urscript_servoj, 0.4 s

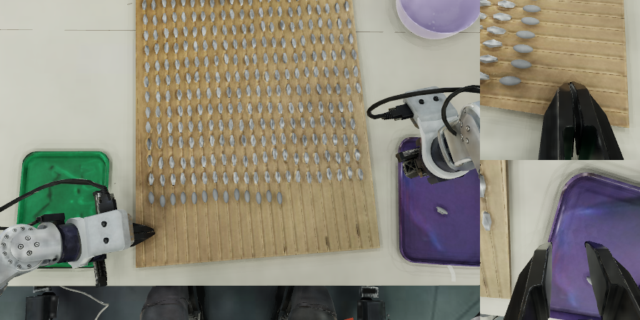R joints -86 -62 81 30 93 78 5, 295 -251 42, 3 0 -100, 24 -97 0, 27. L joints -51 90 -93 -13 -46 -20 -27, 196 137 16, 16 -75 -64, -98 -19 -2, 0. Camera 146 12 721, 22 -1 -98, 2 -100 1
servoj([-1.5090, -1.0842, 1.4156, 0.5298, 1.6196, 1.3607, 0.0957]) # right
rq_move(172) # right
servoj([-0.8970, 1.5753, -1.6285, -0.2276, -0.7967, -0.3437, -0.4694]) # left
rq_move(255) # left

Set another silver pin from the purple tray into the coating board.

servoj([-1.4609, -1.0811, 1.3739, 0.8544, 1.7314, 1.3335, 0.0132]) # right
rq_move(175) # right
servoj([-0.8916, 1.5721, -1.6396, -0.2278, -0.7862, -0.3179, -0.4684]) # left
